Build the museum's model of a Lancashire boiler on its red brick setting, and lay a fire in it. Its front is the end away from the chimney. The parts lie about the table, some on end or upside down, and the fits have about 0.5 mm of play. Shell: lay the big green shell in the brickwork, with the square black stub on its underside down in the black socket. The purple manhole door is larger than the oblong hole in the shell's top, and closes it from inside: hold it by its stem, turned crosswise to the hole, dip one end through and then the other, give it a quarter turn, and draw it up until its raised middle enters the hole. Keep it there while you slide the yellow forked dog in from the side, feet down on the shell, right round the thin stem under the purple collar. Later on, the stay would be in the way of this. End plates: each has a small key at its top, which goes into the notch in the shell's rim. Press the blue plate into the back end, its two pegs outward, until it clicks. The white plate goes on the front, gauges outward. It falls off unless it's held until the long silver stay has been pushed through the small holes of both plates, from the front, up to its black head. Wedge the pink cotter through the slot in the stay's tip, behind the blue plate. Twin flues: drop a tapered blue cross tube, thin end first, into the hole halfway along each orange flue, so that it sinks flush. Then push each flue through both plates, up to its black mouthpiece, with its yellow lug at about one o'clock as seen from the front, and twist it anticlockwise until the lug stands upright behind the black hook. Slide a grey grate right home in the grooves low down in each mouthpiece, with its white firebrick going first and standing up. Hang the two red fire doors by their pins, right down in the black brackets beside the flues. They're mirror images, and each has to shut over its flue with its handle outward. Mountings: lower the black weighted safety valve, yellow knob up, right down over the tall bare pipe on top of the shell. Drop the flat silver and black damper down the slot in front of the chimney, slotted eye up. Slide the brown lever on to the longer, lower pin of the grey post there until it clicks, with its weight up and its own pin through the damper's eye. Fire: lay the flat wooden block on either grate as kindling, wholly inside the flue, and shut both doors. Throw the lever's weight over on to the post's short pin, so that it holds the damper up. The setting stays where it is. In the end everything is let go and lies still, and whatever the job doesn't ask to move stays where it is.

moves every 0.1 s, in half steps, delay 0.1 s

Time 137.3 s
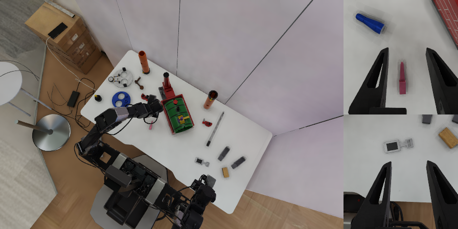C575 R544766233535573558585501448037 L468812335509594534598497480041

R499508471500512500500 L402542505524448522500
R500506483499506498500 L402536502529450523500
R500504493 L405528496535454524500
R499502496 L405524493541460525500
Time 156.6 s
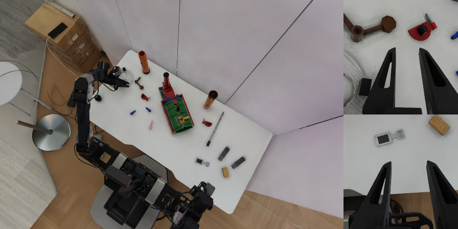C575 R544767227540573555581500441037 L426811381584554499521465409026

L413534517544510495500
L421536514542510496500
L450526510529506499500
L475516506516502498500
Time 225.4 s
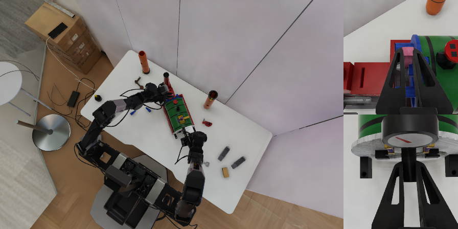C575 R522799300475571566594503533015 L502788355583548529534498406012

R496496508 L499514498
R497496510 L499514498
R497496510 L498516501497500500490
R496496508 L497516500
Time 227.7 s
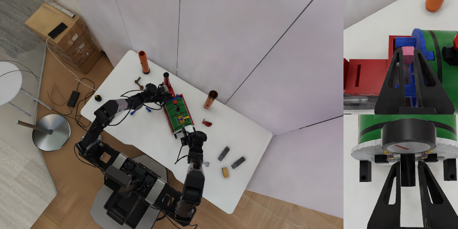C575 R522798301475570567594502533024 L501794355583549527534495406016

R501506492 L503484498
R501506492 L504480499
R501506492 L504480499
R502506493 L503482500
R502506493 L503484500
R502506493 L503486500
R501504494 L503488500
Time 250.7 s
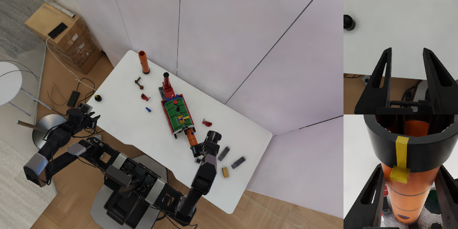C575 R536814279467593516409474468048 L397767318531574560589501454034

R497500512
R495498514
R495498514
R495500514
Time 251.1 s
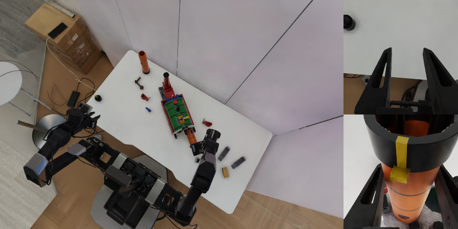C575 R535814282467593516409474468048 L397767318531574560589501454034

R495500514
R495500514
R495498514
R495498514
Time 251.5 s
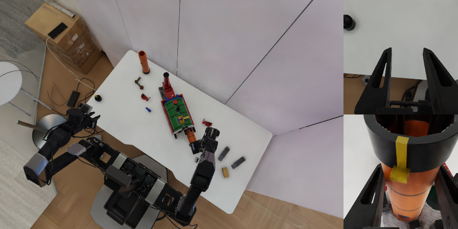C575 R534814284467593516409474468048 L397767318531574560589501454034

R497500512
R495500514
R495500514
R495498514
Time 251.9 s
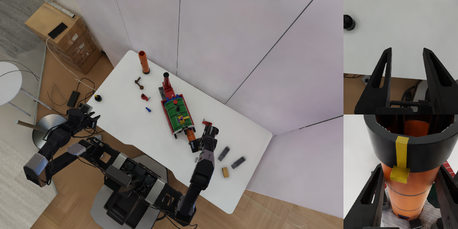C575 R533814286467593516409474468048 L397767318531574560589501454034

R495498514
R496500515
R495500514
R495500514
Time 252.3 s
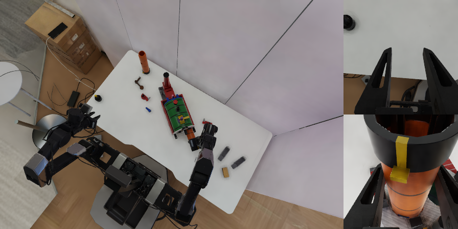C575 R532814289467593516409474468048 L397767318531574560589501454034

R495498514
R497498512
R495498514
R496500515
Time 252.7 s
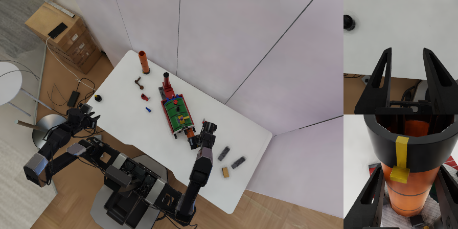C575 R532814291467593516409474468048 L397767318531574560589501454034

R495500514
R495500514
R495498514
R495498514
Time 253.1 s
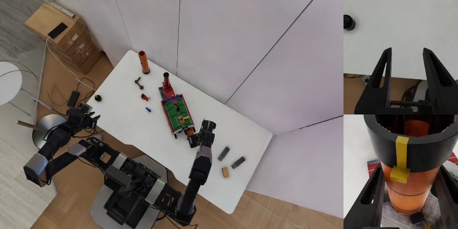C575 R531814293467593516409474468048 L397767318531574560589501454034

R496498515
R496498515
R495500514
R496500508
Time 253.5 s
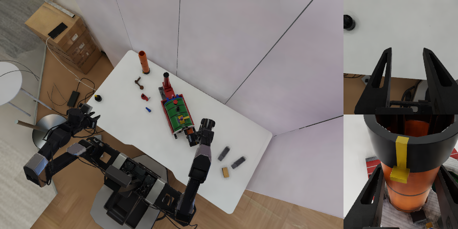C575 R530814296467593516409473468048 L397767318531574560589501454034

hold
hold
hold
R500498500500498500514
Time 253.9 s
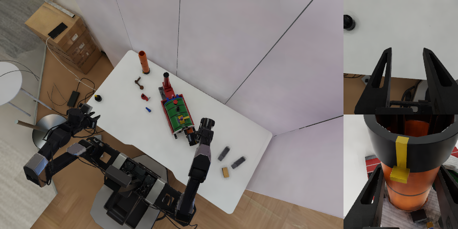C575 R530814296467593516409474468048 L397767318531574560589501454034

R500498500500500500514
R500498500500500500512
hold
R502504496
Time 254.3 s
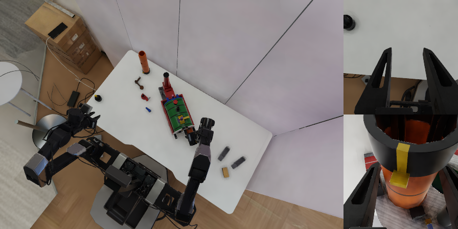C575 R529813297467593517409474467060 L397767318531574560589501454034

R502504499
R502502499
hold
R509482488502500499528
R517464480504500495528
R525442459510496483517
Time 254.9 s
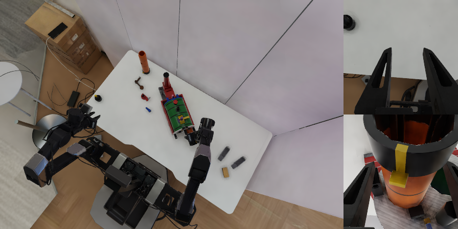C575 R530812296467593517409474467078 L397767318531574560589501454034

R528430447514492472500
R510444453520488463500
R493464468525488457500
R475488473527488455500
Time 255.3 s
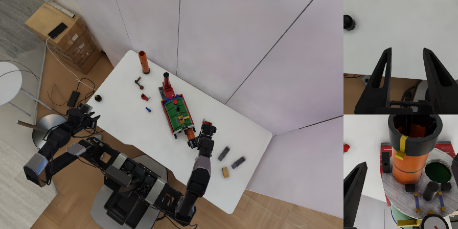C575 R535801288487596526408498461087 L397767318531574560589501454034

R471500474525488457500
R474506472525490457500
R477508472528492457500
R479508465528494460500
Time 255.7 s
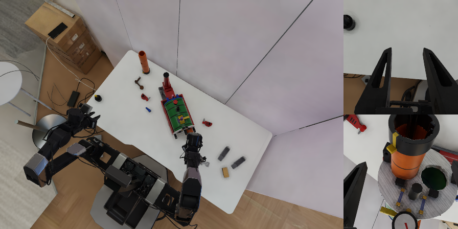C575 R531800285515588544416535459087 L397767318531574560589501454034

R482506461529496461500
R489506458527500465500
R492504456525500469500
R496510468515500479500
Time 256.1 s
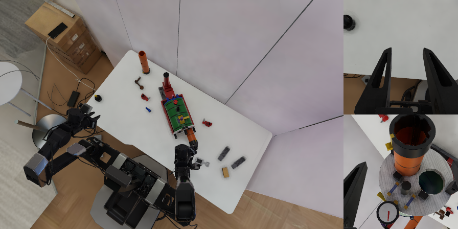C575 R530800279537571561429563470087 L397767318531574560589501454034

R500514480507500490500
R502512496
R503512500
R503508500
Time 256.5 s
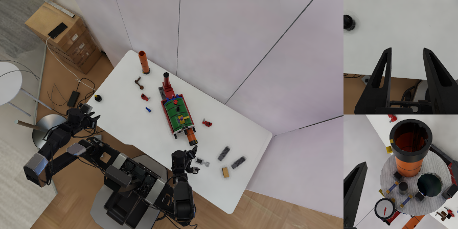C575 R530801276542564565433570474087 L397767318531574560589501454034

hold
hold
hold
R508516514498500501488
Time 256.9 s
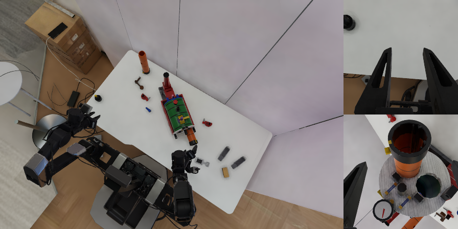C575 R530802276542564565434570474087 L397767318531574560589501454034

R516528525498500501488
R515528524497500500493
R514520522
R511516522
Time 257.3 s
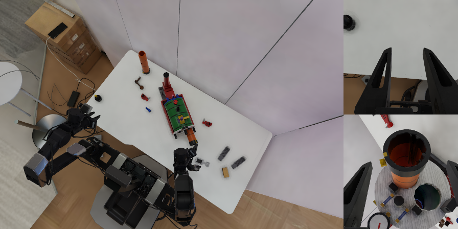C575 R532807279542565563434570472077 L397767318531574560589501454034

R513514521
R511514514
R507510512
R506508511
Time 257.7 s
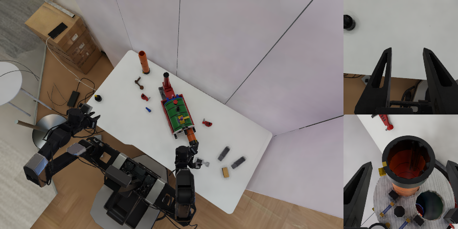C575 R534809282542565563434570472077 L397767318531574560589501454034

R507508512
R507510512
R507510512
R503506508
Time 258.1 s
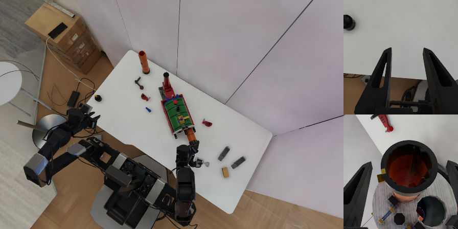C575 R535811284542565564434570472077 L397767318531574560589501454034

R504500505
R501498504
R501498504
R500498503
R500498503
hold
R500498503501500502460
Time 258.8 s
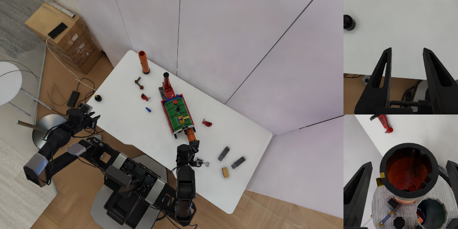C575 R535812285542565564434570472077 L397767318531574560589501454034

R501498502500500500460
R500500500500500500460
R500500500500500500460
R500500500500500500460
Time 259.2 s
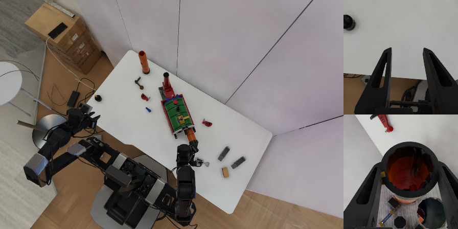C575 R535811285541565564434570473054 L397767318531574560589501454034

R500500500500500500460
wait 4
R498502501503500500490
R498506501506500501490
R498506504506500501490
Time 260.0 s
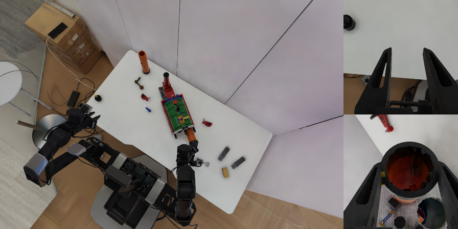C575 R535812285541564565434570473054 L397767318531574560589501454034

R498506504506500501490
R496506505506500501490
R496506505507498502490
R496504508
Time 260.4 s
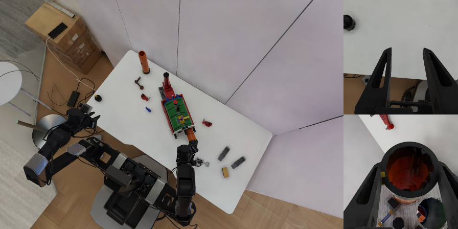C575 R535813286541562567434571475054 L397767318531574560589501454034

R496502511
R493502510
R493500515
R492500516
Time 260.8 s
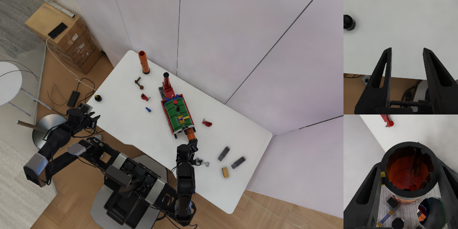C575 R535813288540561568433571476054 L397767318531574560589501454034

R492500516
R492500513
R491500514
R492500513502500499490
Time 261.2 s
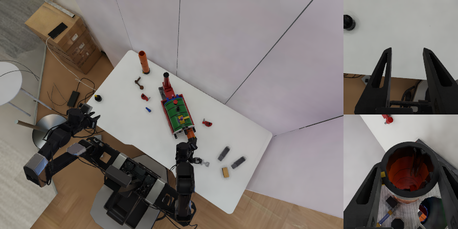C575 R534813290540561568433570476054 L397767318531574560589501454034

R492500516
R492500516
R493500515
R493500515
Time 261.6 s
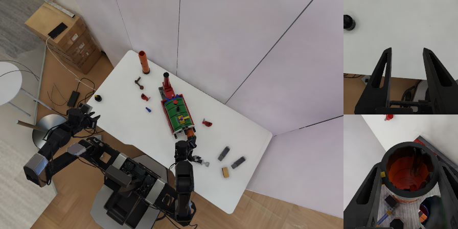C575 R533813293541561568434571476054 L397767318531574560589501454034

R492500516
R493500515
R492500513
R492500516
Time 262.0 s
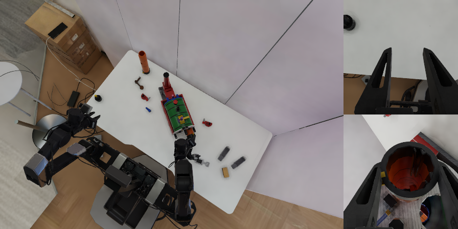C575 R532813295541561568434571476054 L397767318531574560589501454034

R492500516
R493500515
R492500513
R492500516
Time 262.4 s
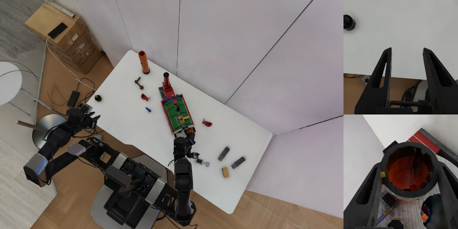C575 R531813298541561568434571476054 L397767318531574560589501454034

R492500516
R493500518
R495498516
R496500511
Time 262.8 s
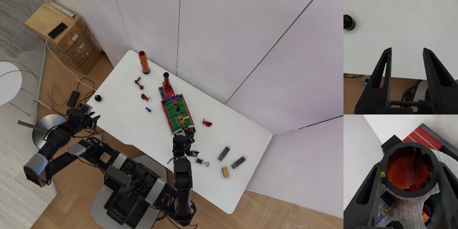C575 R530813300541561568434571476054 L397767318531574560589501454034

R496500505
hold
hold
R500500503500502500514
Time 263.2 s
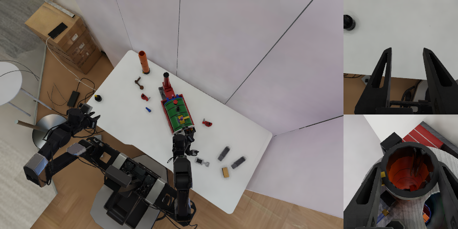C575 R530813301540561568434571476054 L397767318531574560589501454034

R500500503500502500514
R498500501500500500512
hold
hold
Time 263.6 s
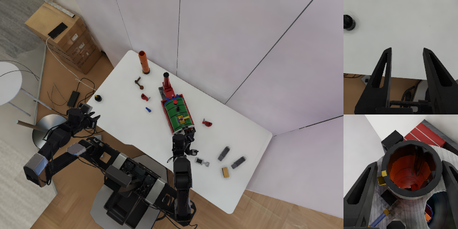C575 R530813302541561568434571477066 L397767318531574560589501454034

hold
R504494485
R507488472503500500500
R513488461500498500500
R517492455497494500500
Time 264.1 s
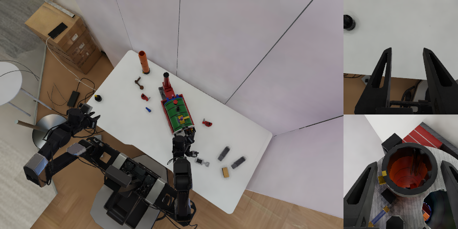C575 R530812298540561568434571476066 L397767318531574560589501454035

R524500455489478496500
R528504457482466493500
R533502463481456491500
R531500467482446489500
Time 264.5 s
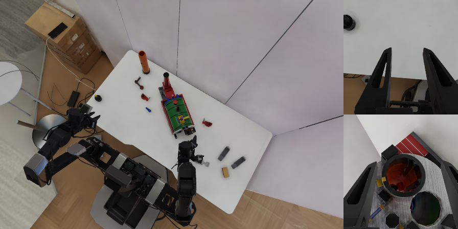C575 R533812291528565570443571457066 L397767318531574560589501454035

R529494479488442487500
R525490487492442486500
R522484496499442486500
R521476505507442485500
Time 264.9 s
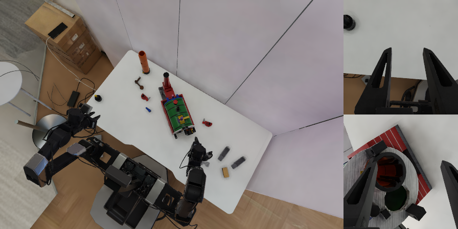C575 R536812287503570571477570432066 L397767318531574560589501454035

R522474506513442483500
R521474505514444482500
R518478507520446480500
R512478509525448477500
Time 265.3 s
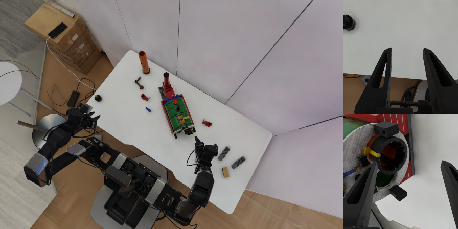C575 R538807288480565573517576437066 L397767318531574560589501454035

R506492511526450471500
R499500513529452469500
R489512516529454466500
R483520515530456463500
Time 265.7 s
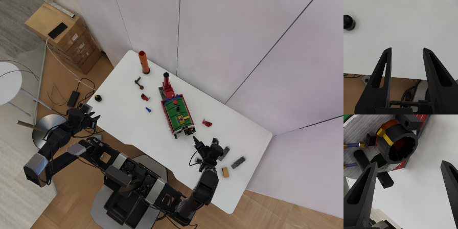C575 R537806290466556575553578466066 L397767318531574560589501454035

R479524515528460464500
R477524512528464467500
R476524508525466469500
R479524505523468471500
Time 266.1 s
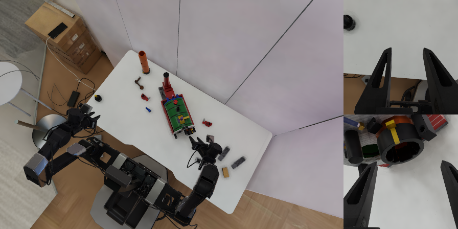C575 R534809294459550576577563500066 L397767318531574560589501454035

R485516503517478480500
R490512503511488487500
R493506500507492492500
R497502500505494496500
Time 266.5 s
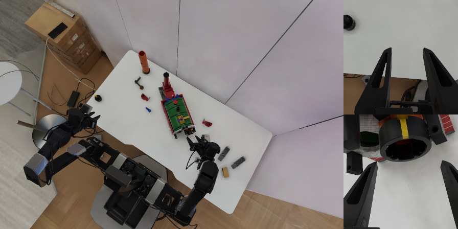C575 R531812295455548575584551518066 L397767318531574560589501454035

hold
hold
hold
hold
R500500503500502500460
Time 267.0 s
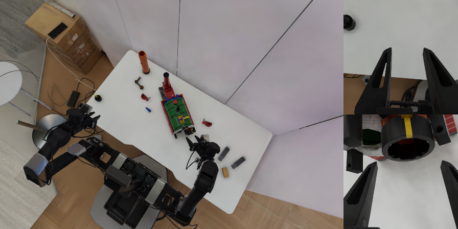C575 R531812294454548575584550520066 L397767318531574560589501454035

R502502506499502498460
R500502507499500498460
R499502508497500500479
R499500508500502500491
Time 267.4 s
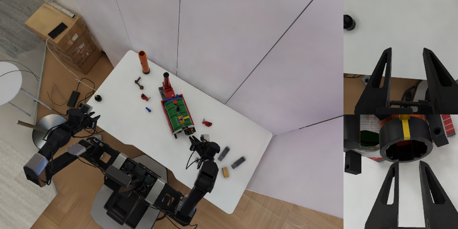C575 R531812295455548575585549520018 L397767318531574560589501454035

R499500508
R497502512
R493502515
R497500512
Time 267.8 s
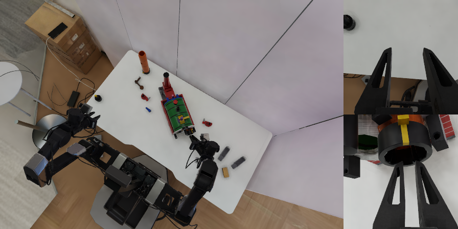C575 R531813297455548575585550519014 L397767318531574560589501454035

R497498512
R495500514
R494500512
R494500512
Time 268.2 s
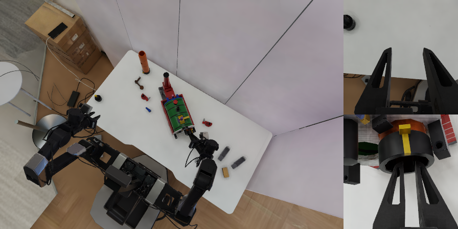C575 R530813299455548575585549519014 L397767318531574560589501454035

R495498514
R497498512
R498500507
hold
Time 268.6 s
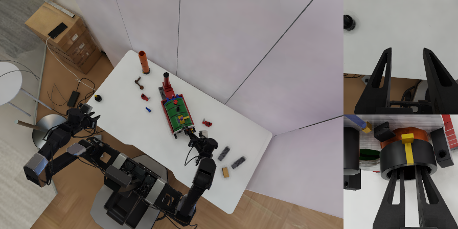C575 R529812301455548576585549519014 L397767318531574560589501454035

hold
hold
R500500500499500498529
R500500500499500498529
R500498503500500500518
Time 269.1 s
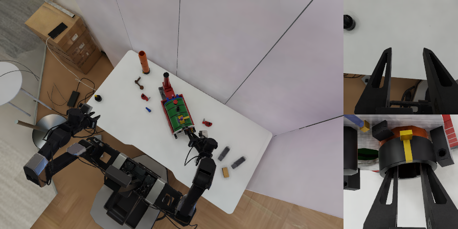C575 R529813300455548575585550519025 L397767318531574560589501454035

R502498503500500500514
R502498503500500500514
R503498500502500499514
R501498502502500499514
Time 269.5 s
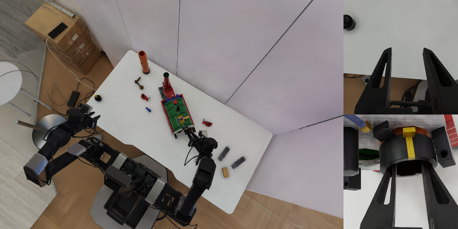C575 R529813301455549575585550519027 L397767318531574560589501454035

R501498502500500500514
R500500500500500500514
R500500500500500500514
R499500506500500500514
R498498511502500499514
R496496515503500500514
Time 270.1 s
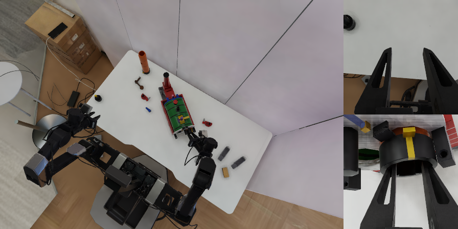C575 R529813301455549575585550519027 L397767318531574560589501454035

R495496521503500500514
R497498512502500499514
R500498507500500500514
R500496507502500499514
